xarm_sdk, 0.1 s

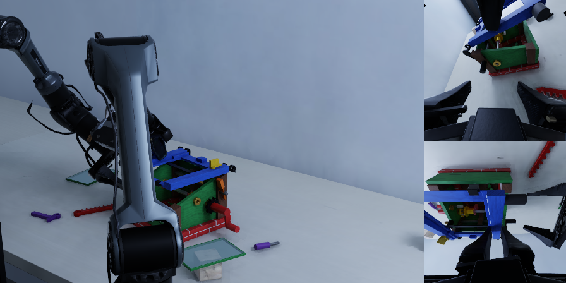R 348 18 138, 49 -8 -87, 17 99 0, 20. L 390 113 68, 21 -83 -51, -87 9 -49, 100. Camera -577 -894 577, 73 61 -31, 64 -77 0
right.set_servo_cartesian([348.2, 18.1, 138.0, -179.8, 29.6, 170.6])
right.set_gripper_position(166)
left.set_servo_cartesian([390.5, 112.6, 68.1, -136.0, -44.7, -130.0])
left.set_gripper_position(847)

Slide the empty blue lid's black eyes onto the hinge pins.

right.set_servo_cartesian([348.0, 18.3, 138.0, -179.8, 29.7, 170.5])
right.set_gripper_position(0)
left.set_servo_cartesian([390.4, 112.7, 67.9, -136.1, -44.6, -129.9])
left.set_gripper_position(846)
